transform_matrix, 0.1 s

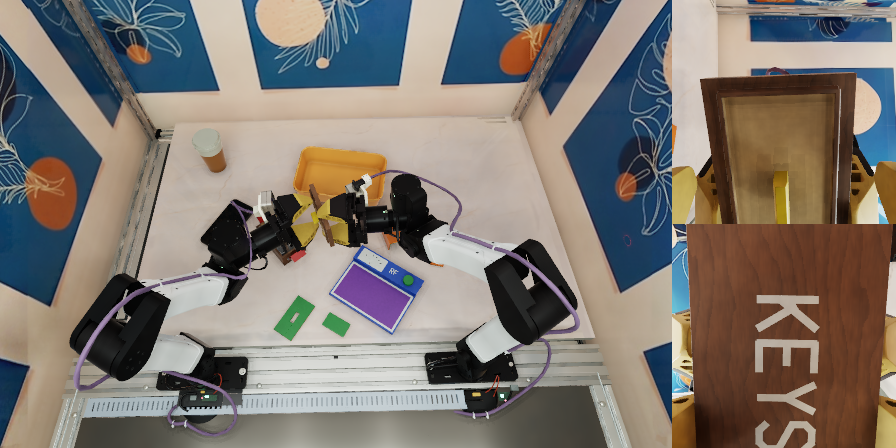R 260 13 229, 0 100 -9, -1 -9 -100, 76. L 283 48 227, 49 -87 7, 0 9 100, 93. Camera -172 -12 961, 51 0 -86, -2 -100 -2
right matrix: 1.000 -0.013 0.004 0.260 -0.006 -0.089 0.996 0.013 -0.013 -0.996 -0.089 0.229; gripper: 0.076
left matrix: 0.870 0.005 0.493 0.283 0.491 0.085 -0.867 0.048 -0.046 0.996 0.072 0.227; gripper: 0.093

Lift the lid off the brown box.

right matrix: 1.000 -0.008 0.006 0.259 -0.007 -0.088 0.996 0.013 -0.007 -0.996 -0.088 0.230; gripper: 0.070
left matrix: 0.872 0.012 0.489 0.287 0.487 0.084 -0.870 0.042 -0.051 0.996 0.067 0.226
